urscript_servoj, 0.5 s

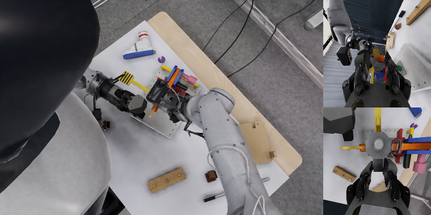R joints -20 -59 -8 -86 -47 -40 32, 340 -12 142, -12 47 -87, 95 30 3, 28. L joints 74 -52 -23 -74 135 41 35, 253 36 162, 29 -96 0, -20 -6 -98, 36. Camera 142 -192 1115, 17 20 -96, 76 -65 0
servoj([-0.3469, -1.0237, -0.1354, -1.5006, -0.8212, -0.6994, 0.5527]) # right
rq_move(196) # right
servoj([1.2830, -0.9140, -0.4009, -1.2880, 2.3595, 0.7191, 0.6081]) # left
rq_move(179) # left

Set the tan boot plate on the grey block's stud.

servoj([-0.3323, -1.0199, -0.1540, -1.5124, -0.8149, -0.6873, 0.5491]) # right
rq_move(169) # right
servoj([1.2859, -0.9086, -0.4036, -1.2883, 2.3539, 0.7225, 0.6119]) # left
rq_move(178) # left
